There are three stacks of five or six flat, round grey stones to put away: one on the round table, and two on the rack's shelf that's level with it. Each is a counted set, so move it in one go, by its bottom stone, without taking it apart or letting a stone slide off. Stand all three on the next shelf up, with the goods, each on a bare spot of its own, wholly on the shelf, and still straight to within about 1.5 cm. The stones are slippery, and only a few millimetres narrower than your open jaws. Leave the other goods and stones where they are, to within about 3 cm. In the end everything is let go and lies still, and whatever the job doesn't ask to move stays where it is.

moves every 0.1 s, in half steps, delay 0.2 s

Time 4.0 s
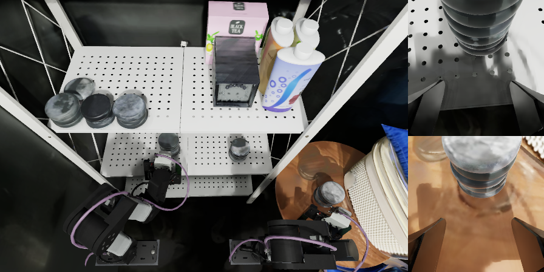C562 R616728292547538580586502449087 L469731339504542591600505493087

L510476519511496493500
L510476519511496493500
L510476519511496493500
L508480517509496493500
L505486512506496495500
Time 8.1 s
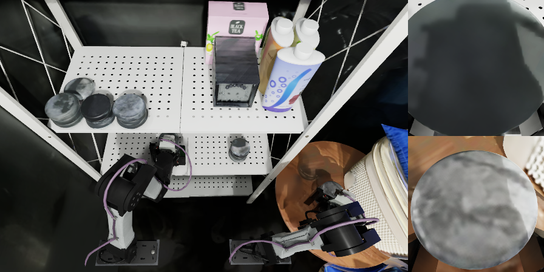C562 R628733309549533581585500448085 L472733361505532595600501494085

R500502498500500502485 L502502496500500500486
R500502498500500502485 L502502498500500500486
R506488501501498494490 L505480506510500497490
R513476505505498487490 L508456515519498492490
R517464506506498483490 L508440521525498489490
R521452508508498479490 L509424525531498487490
R519446508506498479490 L509416525531498487490
R519438508506498479490 L509408525531498487490
R517434506506498481490 L508404523527498487490
R517428506506498483490 L506402521525498489490
R515428509506496483490 L506404519521498490490
R513426511506496483490 L508404519521498490490
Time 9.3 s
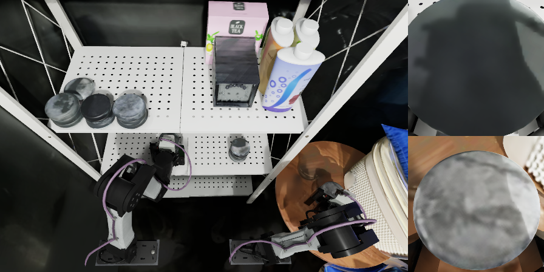C562 R627733308549536580585502447084 L472733360505534594600502494082

R519428512508494479490 L508404523525498489490
R524430514509494475490 L511406527529498487490
R528430515511494473490 L511406533533498487490
R528430517511494471490 L511406533533498487490
R528430517511494473490 L511406533533498487490
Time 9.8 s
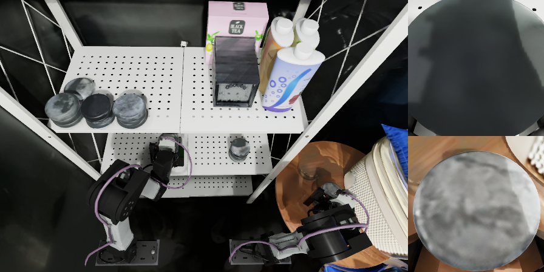C562 R626732307548540578584506446084 L471732358504539592600503494082

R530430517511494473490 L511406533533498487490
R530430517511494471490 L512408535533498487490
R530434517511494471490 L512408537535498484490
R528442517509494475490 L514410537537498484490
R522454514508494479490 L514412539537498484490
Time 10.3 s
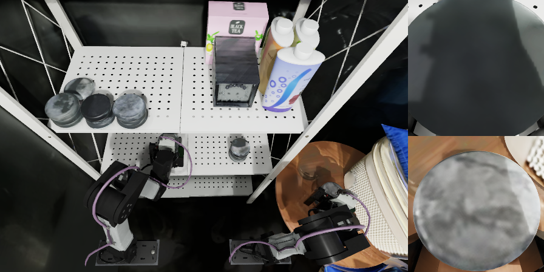C562 R626729308549538579584504446083 L471732358504541591600504494082

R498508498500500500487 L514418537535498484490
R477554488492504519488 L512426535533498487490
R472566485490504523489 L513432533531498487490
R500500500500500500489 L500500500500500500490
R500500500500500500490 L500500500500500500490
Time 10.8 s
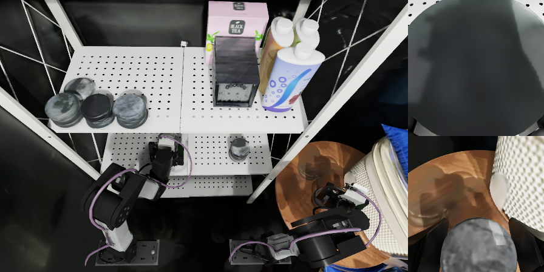C562 R633715312551520584586491450080 L471729359505537593600503494082

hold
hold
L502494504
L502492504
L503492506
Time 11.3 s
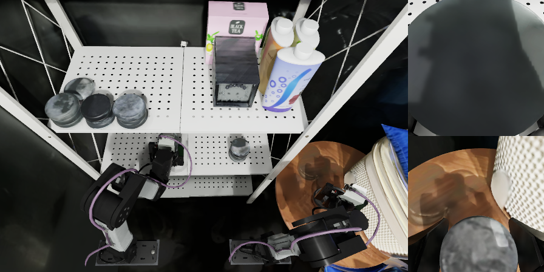C562 R632716311551520584586491450080 L471729358504538592600503494082

R500498504 L500492504
R499494510500500498490 L500492504
R499494514 L502492504
R500494518 L502492504
R502494518 L502492504
R505492514 L500492504
R509492509 L502492504
R511492505 L502492504
